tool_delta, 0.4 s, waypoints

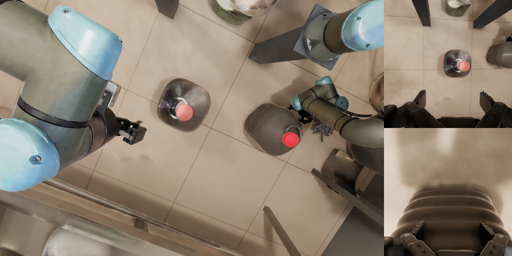R 672 1399 -247, -42 85 -33, 64 1 -77, 87. L -140 543 -96, 10 99 -5, 90 -12 -42, 87. Camera 1531, 4 97 -22, 100 -5 0

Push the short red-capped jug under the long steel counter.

R487504502500499501501 L500500500500500500501
